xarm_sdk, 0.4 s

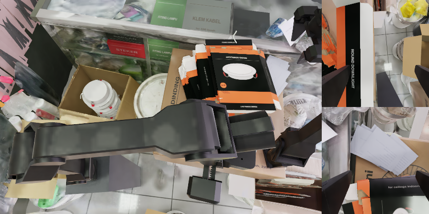R 315 -394 154, -2 0 -100, -99 11 2, 86. L -8 -59 201, -10 -31 -95, -96 28 1, 85. Camera -53 57 684, 36 -1 -93, -7 -100 -2
right.set_servo_cartesian([315.0, -393.8, 153.9, 178.6, 0.0, -96.3])
right.set_gripper_position(850)
left.set_servo_cartesian([-7.5, -59.2, 200.5, 179.4, -18.7, -105.8])
left.set_gripper_position(845)

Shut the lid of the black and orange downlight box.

right.set_servo_cartesian([314.9, -393.7, 153.8, 178.7, 0.0, -96.4])
left.set_servo_cartesian([-9.3, -59.0, 198.7, 179.5, -18.7, -105.8])
left.set_gripper_position(846)
